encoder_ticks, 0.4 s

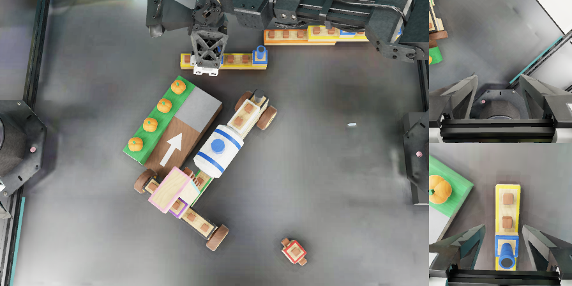R joints -25 38 -17 8 57 -29, 213 46 50, -1 23 -97, 100 1 -1, 46. L joints -45 -31 24 0 85 0, -165 297 291, -15 -15 -98, -72 70 0, 49. Camera -167 -22 774, 25 5 -97, 3 -100 -4
1758,2479,1854,2135,2701,1718,46,1539,1693,2322,2048,3012,2046,49

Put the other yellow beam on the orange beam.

1756,2473,1849,2138,2694,1720,46,1539,1693,2322,2048,3012,2046,50
